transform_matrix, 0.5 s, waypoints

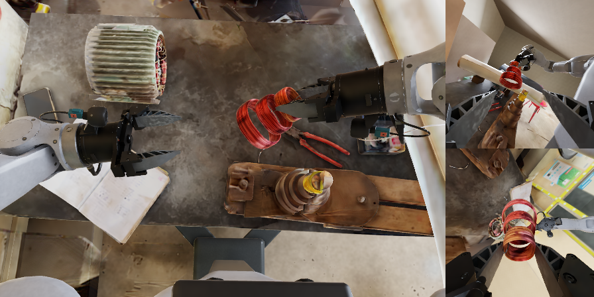R 333 -77 356, 5 86 -51, -67 41 62, 43. L 278 108 329, 12 -99 5, -86 -8 50, 82. Camera 110 25 904, 25 0 -97, 2 -100 0
right matrix: -0.744 -0.666 0.054 0.333 -0.303 0.409 0.861 -0.077 -0.595 0.624 -0.507 0.356; gripper: 0.043
left matrix: 0.489 -0.864 0.119 0.278 0.099 -0.081 -0.992 0.108 0.867 0.497 0.046 0.329; gripper: 0.082

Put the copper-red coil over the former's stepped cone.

right matrix: -0.235 -0.970 0.061 0.252 -0.586 0.192 0.787 -0.125 -0.775 0.149 -0.614 0.374; gripper: 0.039
left gripper: 0.083
